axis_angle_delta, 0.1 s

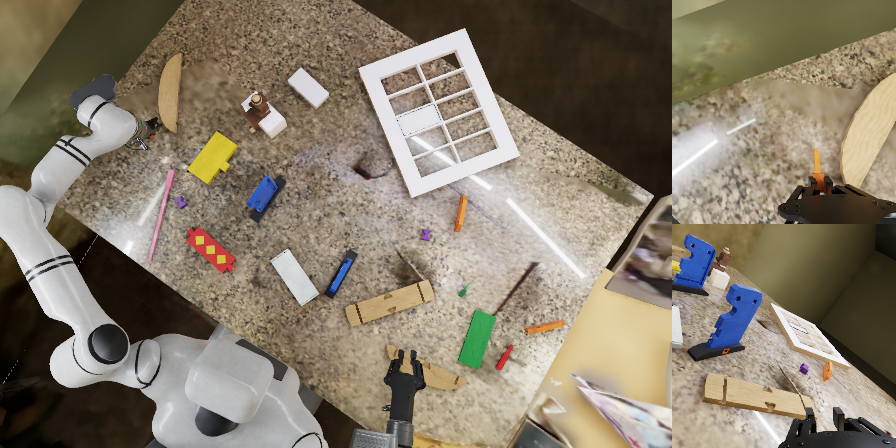R 218 -281 109, 90 30 -33, 44 -72 54, 25. L 380 512 45, 11 23 -97, 89 -45 0, 11. Camera 292 -54 1163, 10 5 -99, 48 -88 1

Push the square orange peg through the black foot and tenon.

right position: 0.6 0.9 -0.5; rotation: 0.06 0.46 0.89 4.5; gripper: 2.4
left position: -0.5 -1.3 2.7; rotation: 0.03 0.06 -1.00 8.5; gripper: 0.0
